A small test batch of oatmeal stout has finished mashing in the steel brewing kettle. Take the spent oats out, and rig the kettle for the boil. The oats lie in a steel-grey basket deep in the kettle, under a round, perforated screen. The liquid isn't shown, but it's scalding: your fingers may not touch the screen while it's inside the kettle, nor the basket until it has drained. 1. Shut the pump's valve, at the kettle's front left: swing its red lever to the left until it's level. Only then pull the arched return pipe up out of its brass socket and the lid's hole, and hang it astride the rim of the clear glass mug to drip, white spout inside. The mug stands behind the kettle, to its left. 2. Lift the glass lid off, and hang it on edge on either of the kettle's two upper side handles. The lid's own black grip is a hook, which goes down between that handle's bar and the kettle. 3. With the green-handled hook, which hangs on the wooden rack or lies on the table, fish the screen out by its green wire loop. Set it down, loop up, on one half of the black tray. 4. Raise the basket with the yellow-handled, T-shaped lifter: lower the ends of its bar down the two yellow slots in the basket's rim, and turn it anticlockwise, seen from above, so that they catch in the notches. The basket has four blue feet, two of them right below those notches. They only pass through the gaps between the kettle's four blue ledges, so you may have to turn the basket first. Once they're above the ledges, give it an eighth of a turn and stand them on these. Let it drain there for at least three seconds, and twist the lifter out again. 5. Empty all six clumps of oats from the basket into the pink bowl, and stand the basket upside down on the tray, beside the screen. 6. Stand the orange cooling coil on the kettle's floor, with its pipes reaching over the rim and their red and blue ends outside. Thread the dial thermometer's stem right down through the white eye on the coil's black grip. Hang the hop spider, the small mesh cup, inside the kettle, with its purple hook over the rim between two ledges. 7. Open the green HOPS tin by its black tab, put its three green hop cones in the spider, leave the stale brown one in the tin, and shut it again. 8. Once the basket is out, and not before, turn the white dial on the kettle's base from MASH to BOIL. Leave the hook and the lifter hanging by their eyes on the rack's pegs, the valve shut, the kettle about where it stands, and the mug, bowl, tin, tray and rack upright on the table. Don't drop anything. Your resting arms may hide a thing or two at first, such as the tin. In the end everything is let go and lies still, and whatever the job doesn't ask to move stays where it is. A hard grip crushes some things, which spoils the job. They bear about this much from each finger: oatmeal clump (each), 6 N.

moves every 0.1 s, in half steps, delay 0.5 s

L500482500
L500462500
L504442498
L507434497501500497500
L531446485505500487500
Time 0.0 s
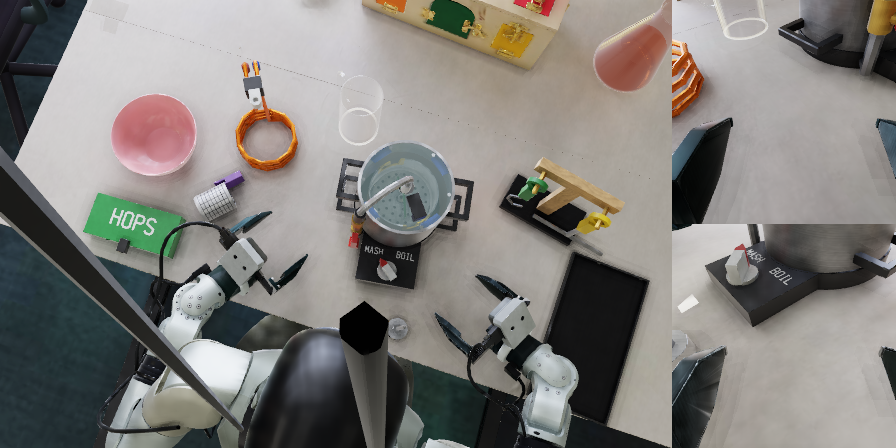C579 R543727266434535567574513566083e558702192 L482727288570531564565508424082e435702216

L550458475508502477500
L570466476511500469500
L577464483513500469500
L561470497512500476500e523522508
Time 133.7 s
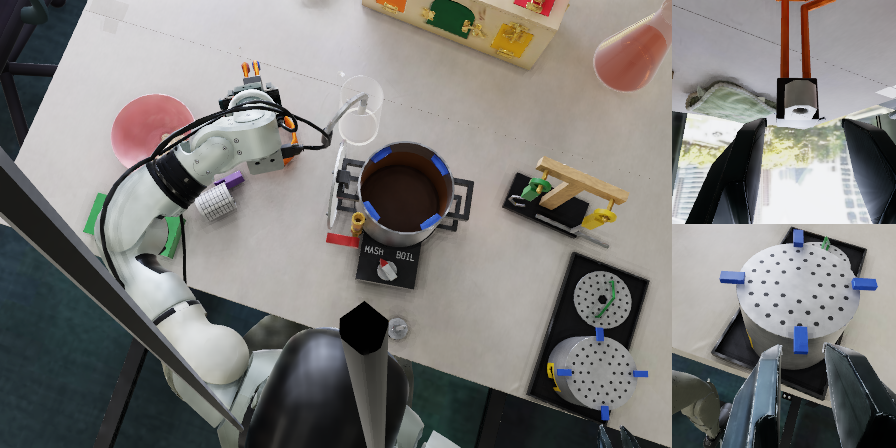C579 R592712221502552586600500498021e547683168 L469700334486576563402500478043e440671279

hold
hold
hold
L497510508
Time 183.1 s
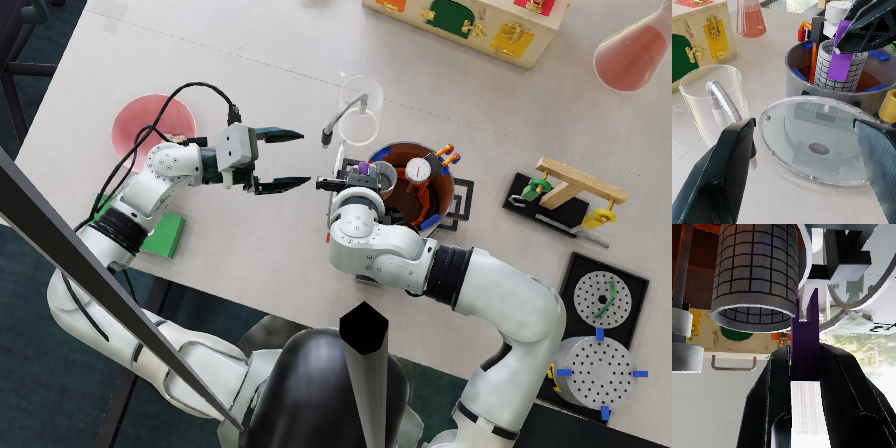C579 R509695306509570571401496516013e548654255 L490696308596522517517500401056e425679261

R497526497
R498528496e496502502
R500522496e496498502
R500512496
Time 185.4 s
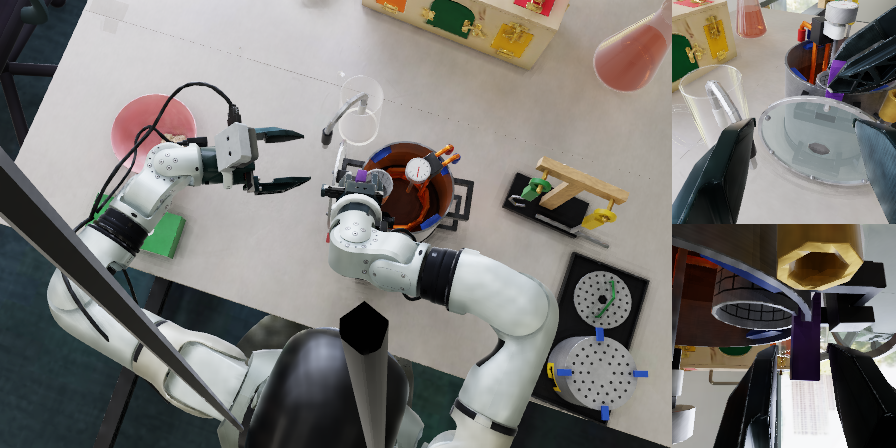C579 R509703306508570571401496515025e547657256 L490696308596522517517500401056e425679261

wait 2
R498486486 L488514492498494496460
R495472472 L474530485498488494460
R499462461495506509500 L453548463498480490460
R503462460488512518500 L438552450501472487477
R516470465479522532500 L423552428504466488492
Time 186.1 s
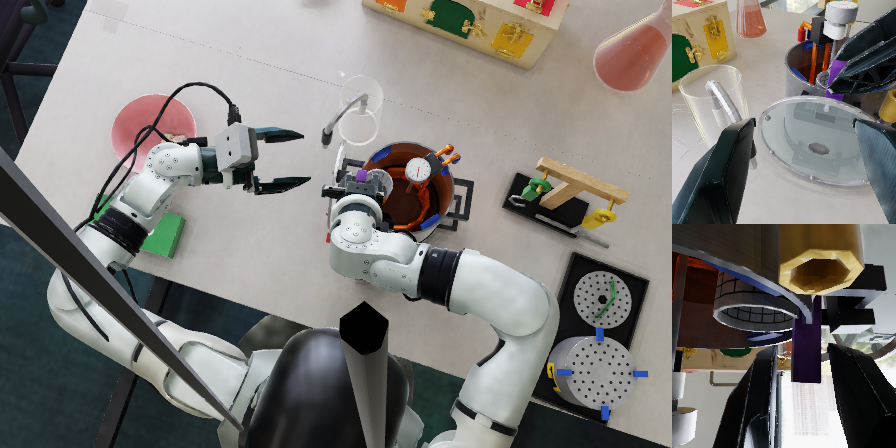C579 R509703305508570571401496515026e547657256 L490696308596522517517500401056e424679260

R521476468472528544500e539482473 L418540421506462489500
R527482472469532552500e545488468 L412528411504458494500
R527486472468534554500 L409522405502456499500
R524486475469532556500 L403520401498454505500
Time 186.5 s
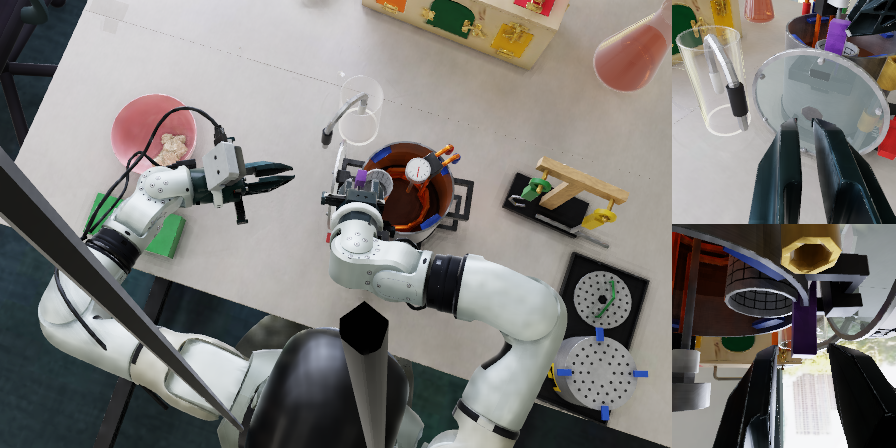C579 R509699301507571570402493517026e549655254 L483705304594522525526494404004e422680253

R527488476468532554500 L400520403496450510500e526472379
R528486478470532553500 L387528419492446516500e533476400
R529484482470532553500 L373538433487444521500
R531482481473532554500 L364548463483446522500
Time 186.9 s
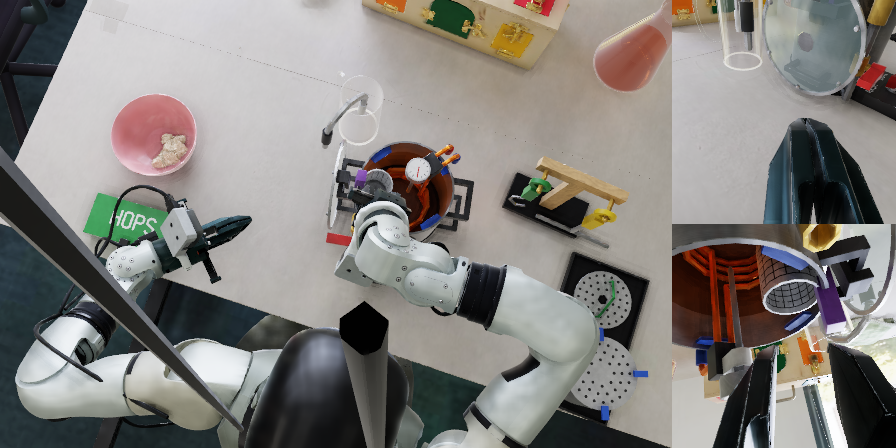C579 R515694296501582558411474537026e556653250 L466715289585520548551490414000e418679233

R532482483473532556500 L354552480482444520500
R532482483475530556500 L362548496484448519500
R531482485475530556500 L370546499485452517500
R534480488475530556500 L406534497487466512500
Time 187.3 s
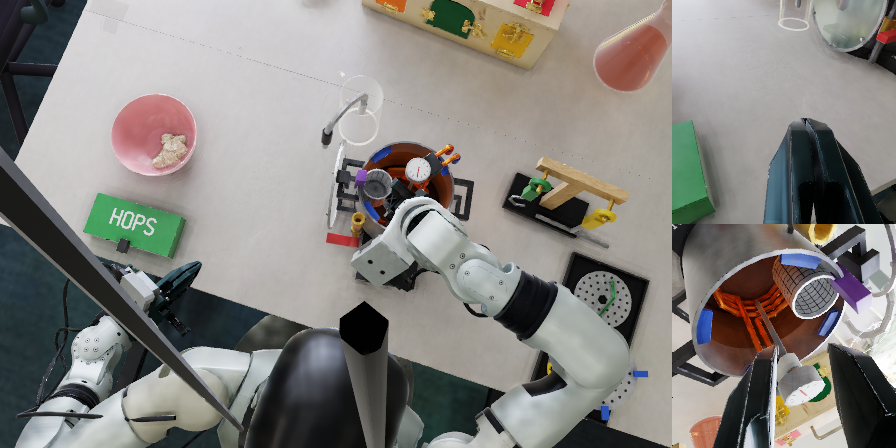C579 R521693292485589544433458561026e564656243 L447720274564526572576491435000e421675215

R535480490476532557500 L434524492490476508500
R537480489478532557500 L466514486492488506500
R537480489478532557500 L481510486494492502500
R540480492480532556500 L489508485494496502500
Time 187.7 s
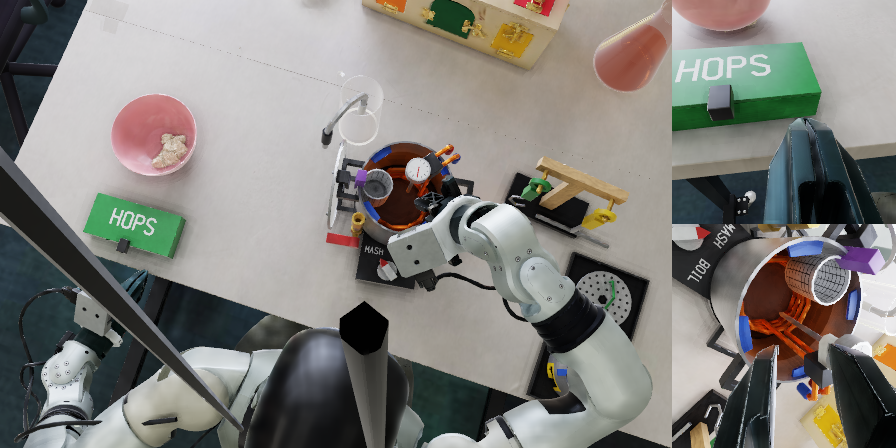C579 R529691289463586534466453582026e571660235 L423727274535537586593498463000e423677212

R543480493480532558500 L491506484494496500500
R545480493480532558500 L491506484494496500500
R546478492482532557500 L491506484494496500500
R548478491482534557500e505500470 L493506488
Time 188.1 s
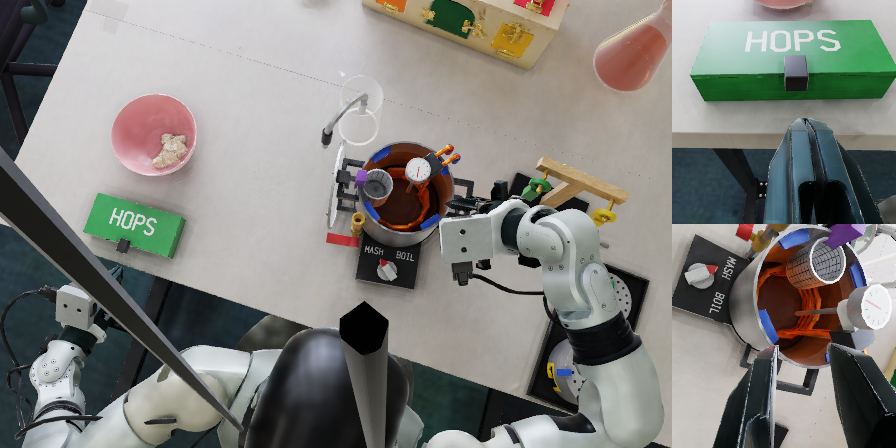C579 R535690287447578532495460591026e574662229 L416730275527540588596500471000e423679213

R552480490483534559500 L496504491
R542486491486528549500 L498504494
R532490493491522541500 L500502496
R516488498496512523500
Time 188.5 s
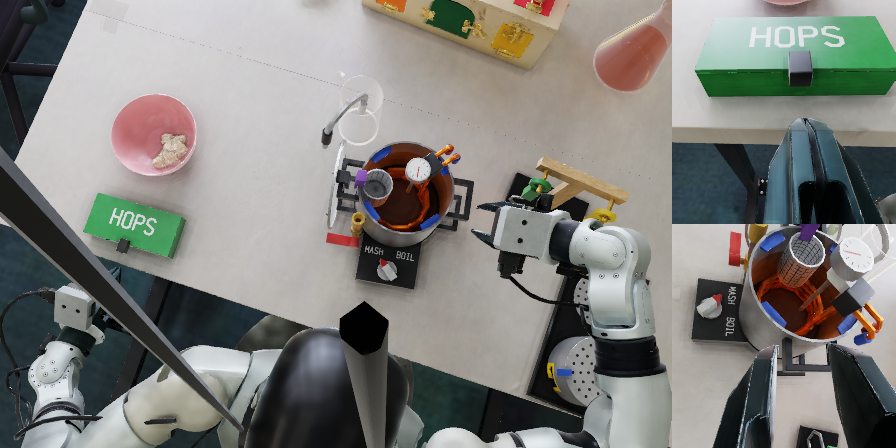C579 R544688286430562536529479593026e576665222 L415730274526541587596500472000e423678213

R508490499499506513500
R500490500
R498490501
R498492501
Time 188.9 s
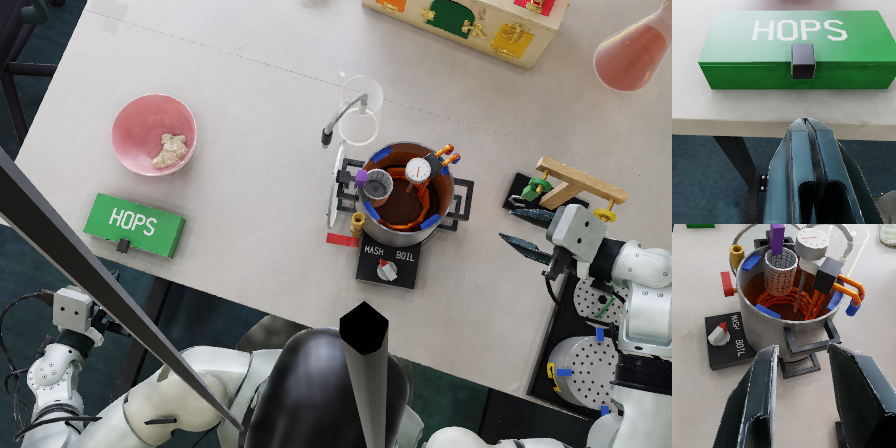C579 R552686284423547544548497588026e577665219 L415730273525542587596500472000e423678213

R498492501
R498494501
R500496500
hold
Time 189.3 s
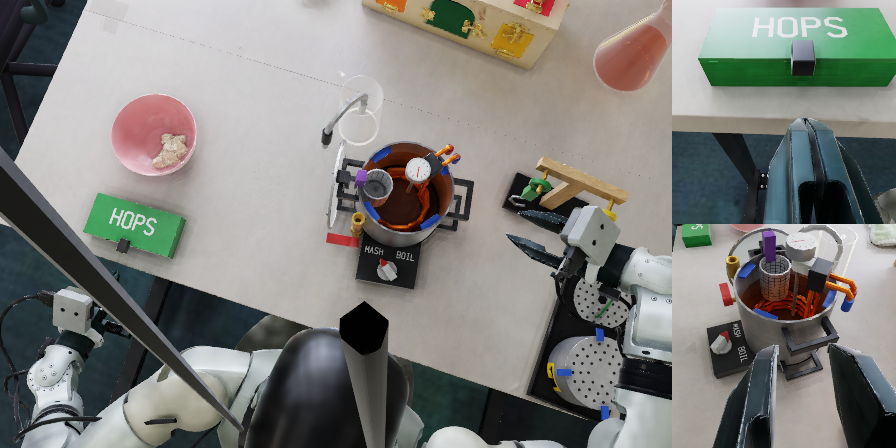C579 R553686284422543546552501585026e577666218 L415730273525543587596500473000e423678212

hold
hold
hold
L508510525
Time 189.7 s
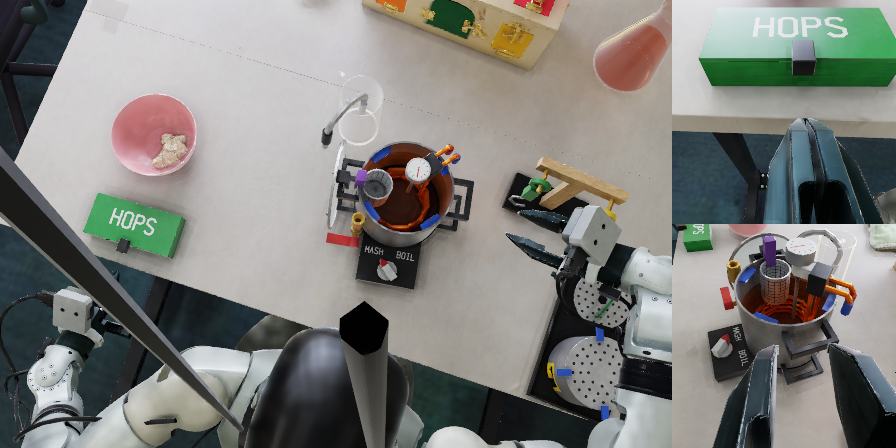C579 R553685284422541547552502585026e577666218 L415730273525543587596500473000e423678212

L514520550
L518516555
L515506541
L512486523
L511470517498502501500
L509456516
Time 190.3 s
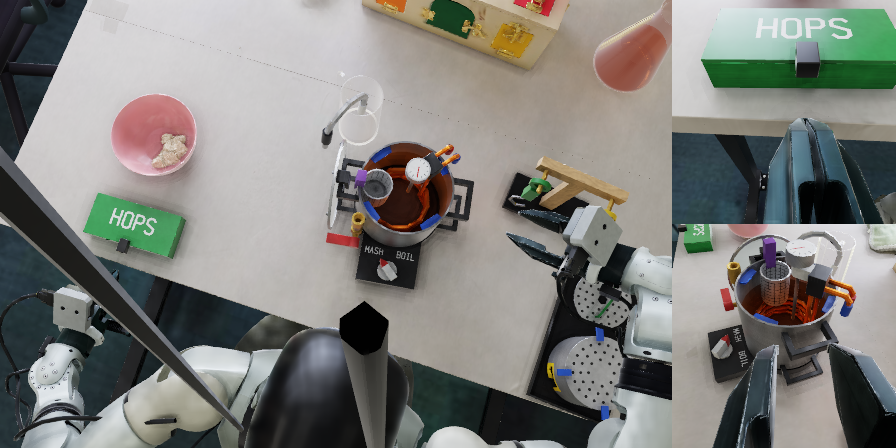C579 R553685284422541547552502585026e577666218 L415731275524542587596500474000e423678213

L508450519500500500500
L510446530499500498500
L515442541497500499500
L517440551497502499500
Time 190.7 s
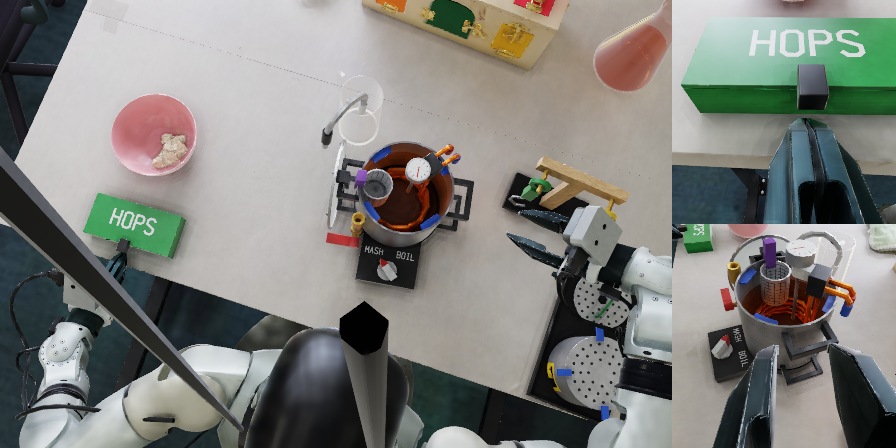C579 R553685284422541547552502585026e577666218 L417731280524545586596500473000e421677217

L518442553497500499500
L520448559497500499500
L521454563497500499500
L521464563498500501500
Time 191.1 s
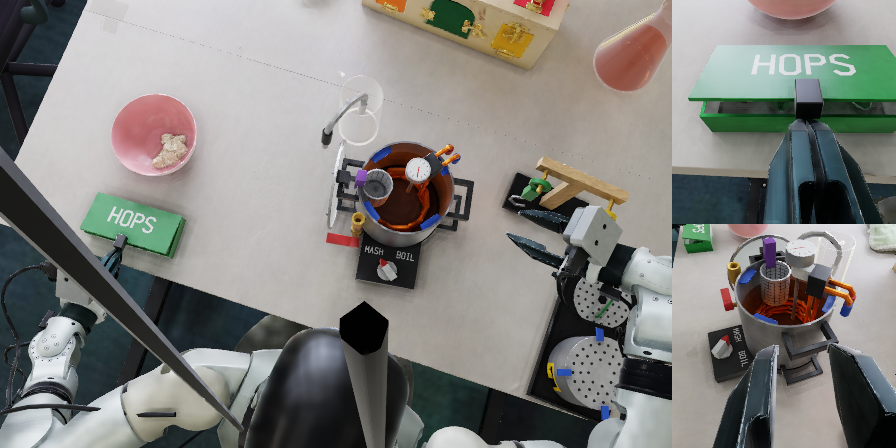C579 R553685284422541547552502585026e577666218 L417725282523548584596501473000e420669218

L516474556
L513480549500500500500
L509484533
L507488527
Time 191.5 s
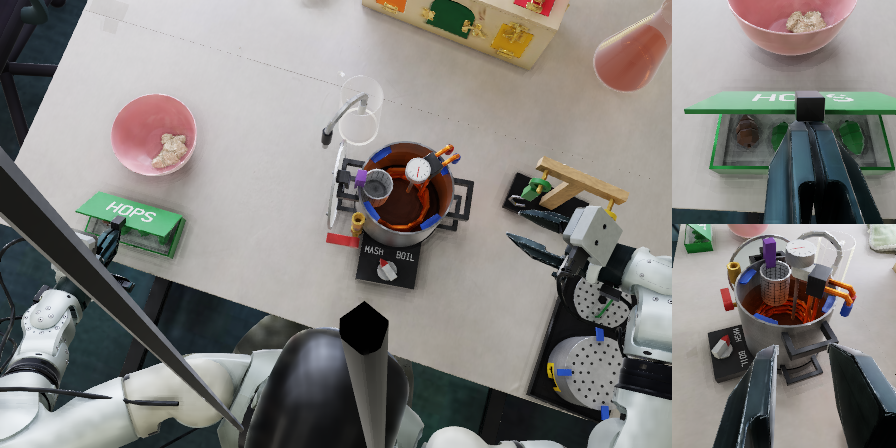C579 R553685284422541547552502585026e577666218 L419717289523553582596500473000e419660223

L506492526502500499500
L507494527
L507492527502500499500
L502492525
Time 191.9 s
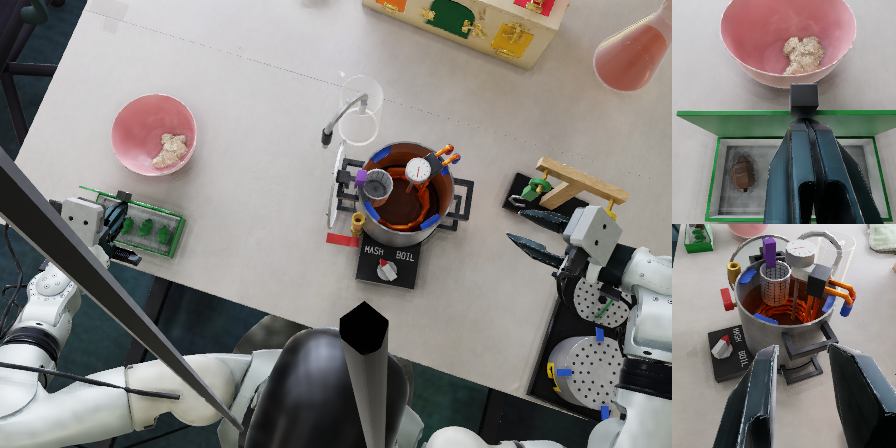C579 R553685284422541547552502585026e577666218 L422714297523556580596500472000e418657229

L502492525502498499500
L502490521
L501490517
L501490513
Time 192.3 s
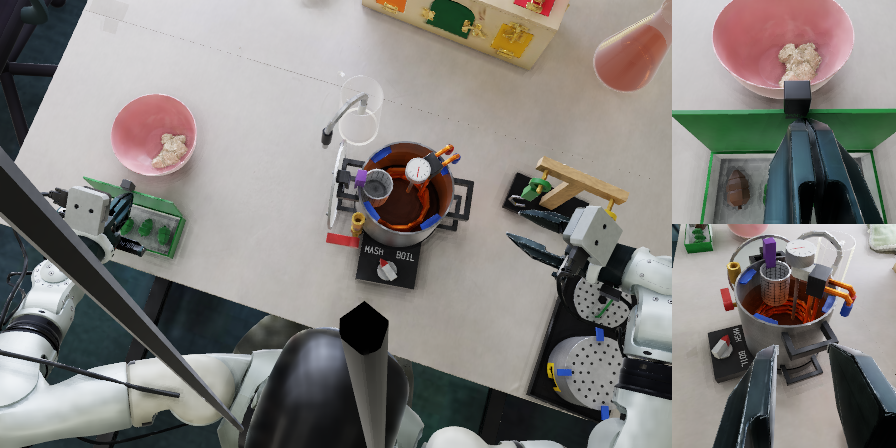C579 R553685284422541547552502585026e577666218 L424714300524557578596499471000e418656232

L500490511
L499490509
L499490509
L500492506
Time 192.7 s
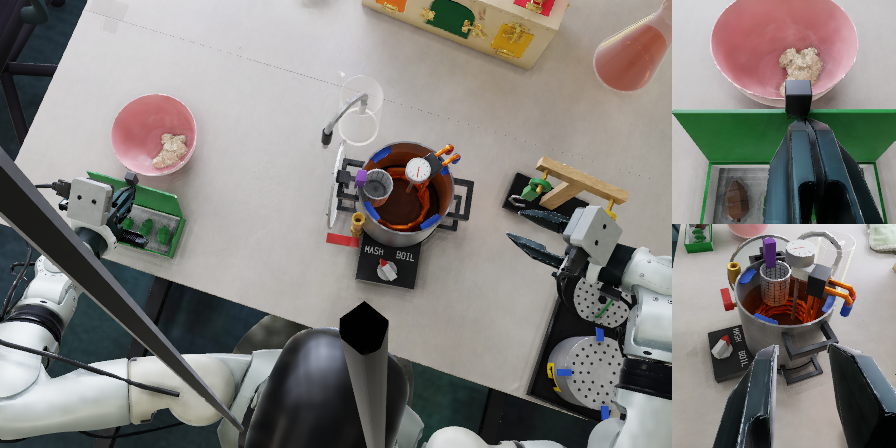C579 R553685284422541547552502585026e577666218 L424714302523558578596499472000e418656234

L500496504
hold
hold
hold
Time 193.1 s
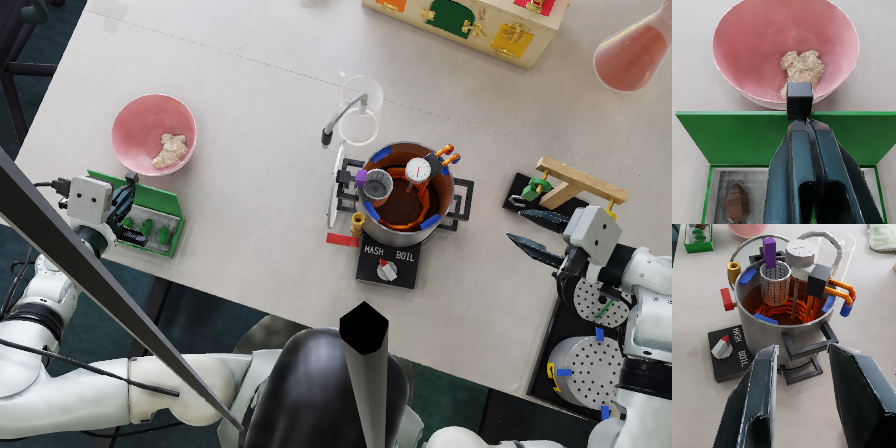C579 R553685284422541547552502585026e577666218 L424714303523558578596499472000e418656234

hold
L493490483
L488480466499500503500
L503472438510510503500
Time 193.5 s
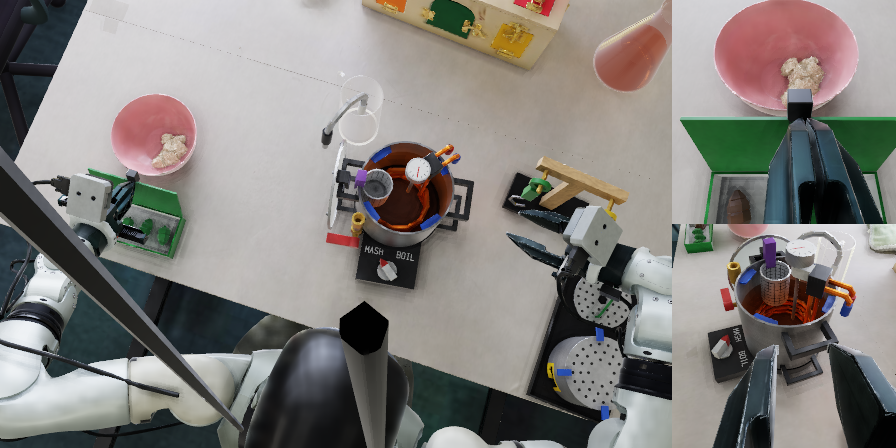C579 R553685284422541547552502585026e577666218 L424713304523557579596499472000e418656233

L527470424520520502500
L558476399534530503500
L583484380539536506500
L610504388542540509500
L626522405541540511500
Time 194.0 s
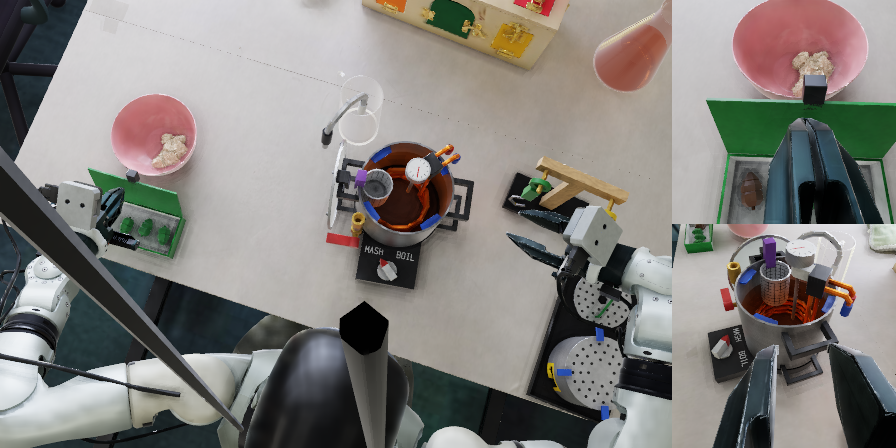C579 R553685284422541547552502585026e577666218 L421711300520557580597500475000e419656229

L635544445536534513500
L635554471530530516500e545600456
L636562516520526518500
L632564548512520519500
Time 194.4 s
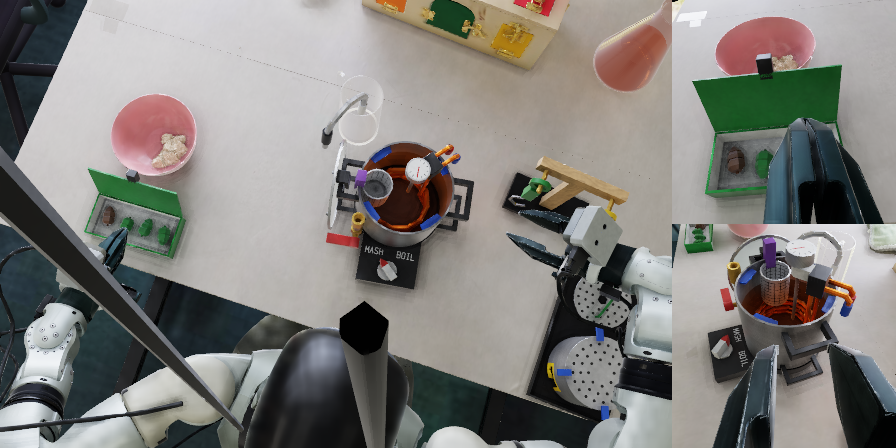C579 R553685284422541547552502585026e577666218 L427706283528540587593510465000e423659213

L617554586501518519500
L597544605492512518500
L567518622481510512500
L545500626473508509500
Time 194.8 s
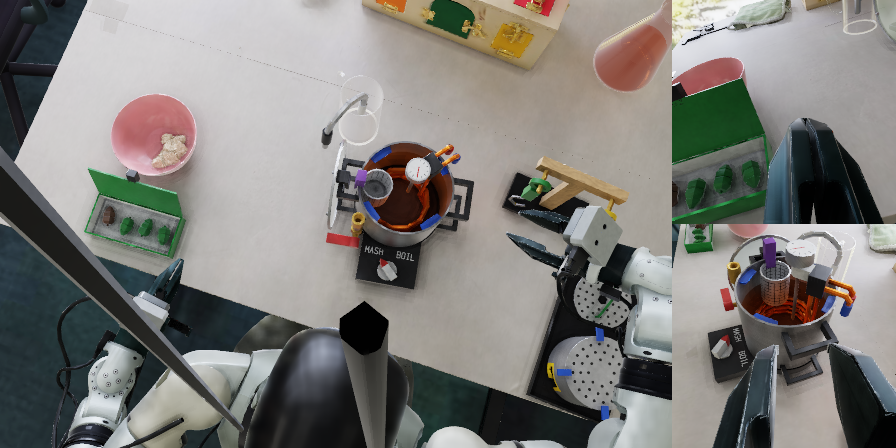C579 R553685284422541547552502585026e577666218 L447713276539520590586527456000e430676202

L515468621463508500500
L494446613456506494500
L472414585451504486500
L459398562449502482500
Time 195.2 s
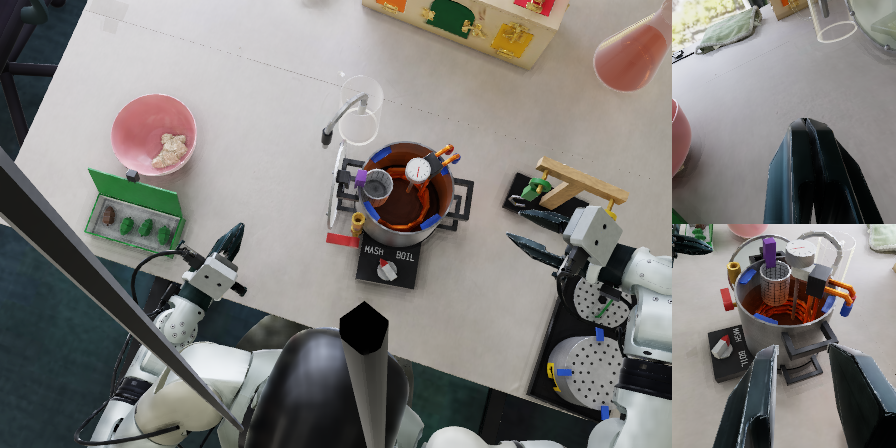C579 R553685284422541547552502585026e577666218 L466720293545521587578537450000e431694213

L454400530456500481525
L459410510463500483525
L457450485471496492518
L453476474478496500500
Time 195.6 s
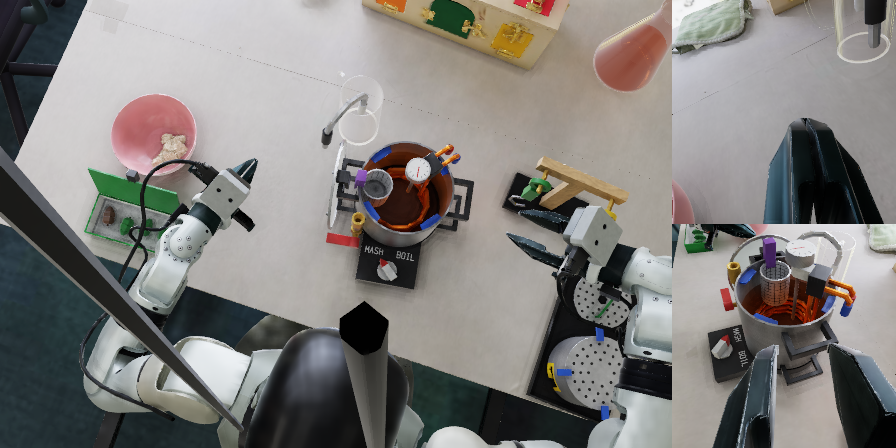C579 R553685284422541547552502585026e577666218 L468711318550539577575524439000e427698240

L433506447477492512500
L414514432476488521500
L400520414470484527500
L396520409469482530500
